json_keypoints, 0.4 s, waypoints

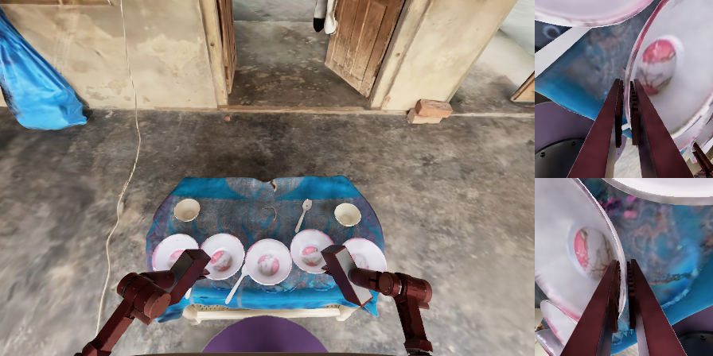R 380 -205 45, 39 25 -89, -76 -46 -47, 5. L 359 196 64, 35 -32 -88, 65 -59 47, 5. Base. Camera 105 -1 904, 61 -1 -79, 0 -100 1
{"right": {"points": [332.4, -234.4, 151.4, 389.1, -198.9, 51.0, 370.2, -210.4, 39.3]}, "left": {"points": [317.5, 234.6, 169.7, 367.5, 188.7, 69.9, 351.3, 203.5, 58.1]}, "base": [0.0, 0.0, 0.000]}

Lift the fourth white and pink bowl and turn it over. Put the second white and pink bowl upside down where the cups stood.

{"right": {"points": [332.4, -234.4, 151.4, 387.1, -200.0, 49.8, 372.0, -209.3, 40.5]}, "left": {"points": [326.8, 220.5, 223.8, 382.4, 173.7, 127.8, 372.8, 187.9, 117.4]}, "base": [-0.1, 0.0, 0.000]}
